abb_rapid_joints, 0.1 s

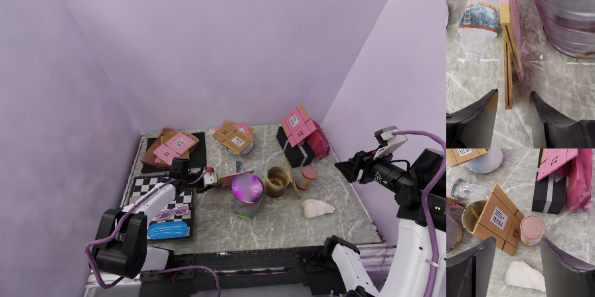R joints -31 46 73 -55 -44 -21, 220 -313 347, 90 26 -34, 28 -96 0, 48. L joints -13 84 43 -7 50 59, 308 117 105, 25 -85 -47, -95 -11 -30, 34. Camera -82 72 826, 63 -1 -78, -5 -100 -3
T_ROB_R: MoveAbsJ [-31.3,45.9,72.6,-55.2,-44.0,-20.5], vmax, fine, tool0;
T_ROB_R: g_MoveTo 47.6;
T_ROB_L: MoveAbsJ [-12.9,83.6,43.1,-7.3,50.0,59.5], vmax, fine, tool0;
T_ROB_L: g_MoveTo 34.4;

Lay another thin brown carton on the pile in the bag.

T_ROB_R: g_MoveTo 47.7;
T_ROB_L: MoveAbsJ [-14.2,84.8,41.3,-1.6,46.9,57.2], vmax, fine, tool0;
T_ROB_L: g_MoveTo 33.5;
